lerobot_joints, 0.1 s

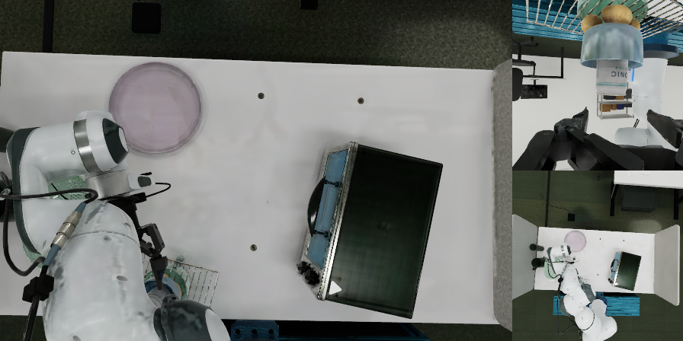R joints 28 56 1 -76 18 47 14, 261 251 249, -96 -28 -7, 29 -96 -2, 82. Camera 504 28 935, 4 -2 -100, 2 -100 3
{"j1.pos": 28.1, "j2.pos": 56.3, "j3.pos": 1.2, "j4.pos": -75.7, "j5.pos": 18.5, "j6.pos": 47.0, "j7.pos": 14.0, "grip.pos": 99}

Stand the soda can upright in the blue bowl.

{"j1.pos": 27.2, "j2.pos": 57.2, "j3.pos": 0.8, "j4.pos": -68.2, "j5.pos": 21.5, "j6.pos": 40.1, "j7.pos": 18.3, "grip.pos": 99}
